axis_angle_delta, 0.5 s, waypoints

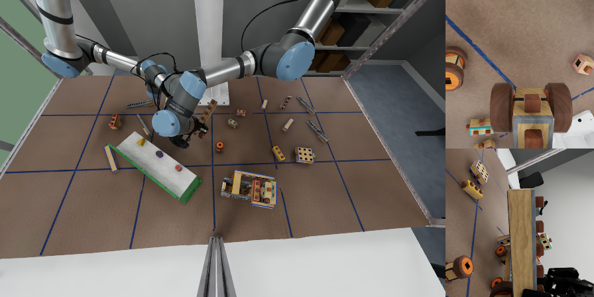R 379 -120 254, 73 65 -23, 38 -10 92, 58. L 451 -62 231, -56 23 -80, -55 -83 14, 32. Camera 857 1 809, -41 7 -91, 6 100 5

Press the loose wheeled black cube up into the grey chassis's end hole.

right position: 0.3 5.9 0.1; rotation: -0.75 -0.36 0.56 0.9; gripper: 5.8
left position: 0.0 0.0 0.0; rotation: 0.92 -0.33 -0.23 0.1; gripper: 0.0
